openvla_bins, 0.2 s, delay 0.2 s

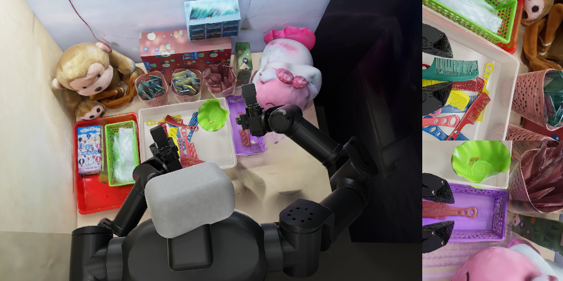R 138 -92 1282, -5 -13 99, 98 -22 2, 28. L -207 6 1300, -31 -32 89, 90 -40 16, 39. Camera 1313, -1 -30 -95

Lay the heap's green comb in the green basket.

128 128 128 128 128 128 77 121 112 122 137 133 137 0
